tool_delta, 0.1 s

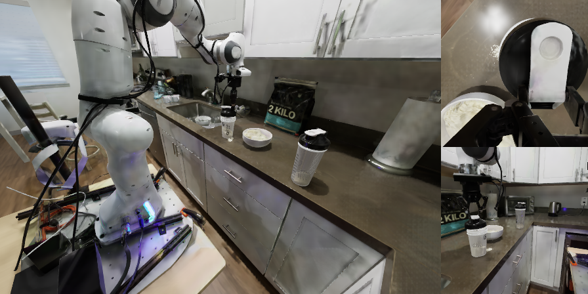R 75 250 881, -1 100 -2, 9 3 100, 42. Camera 628, 0 51 86, 100 -1 0

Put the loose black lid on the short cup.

R502495508497499497460
